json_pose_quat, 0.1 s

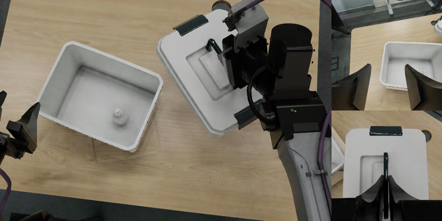R 392 -92 213, 64 55 -54, 62 -78 -6, 7. L 235 254 297, 97 -16 -17, -17 -98 -7, 56. Camera 99 -13 949, 23 3 -97, 12 -99 0
{"right": {"position": [0.392, -0.092, 0.213], "rotation": [0.183, -0.835, -0.274, -0.441], "gripper": 0.007}, "left": {"position": [0.235, 0.254, 0.297], "rotation": [0.029, 0.760, -0.089, 0.643], "gripper": 0.056}}

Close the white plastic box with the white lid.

{"right": {"position": [0.374, -0.052, 0.271], "rotation": [0.234, -0.796, -0.356, -0.430], "gripper": 0.000}, "left": {"rotation": [0.028, 0.759, -0.090, 0.644]}}
